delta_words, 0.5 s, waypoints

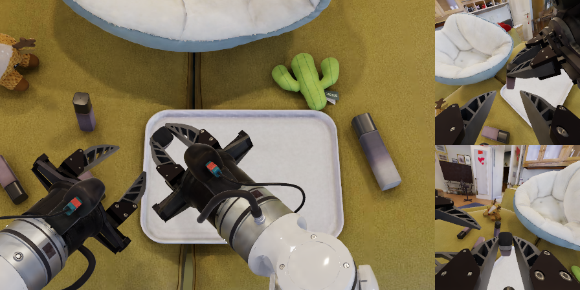R -68 736 362, -61 30 73, 74 -11 66, 26. L -123 741 328, 49 43 76, 69 33 -64, 44. Camera 895, 0 90 44, 100 0 0

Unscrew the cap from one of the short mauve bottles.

R left 8 up 1 near 2 ccw 1 close 15 L right 6 down 4 away 4 tipaway 1 cw 1 tipleft 1 open 1
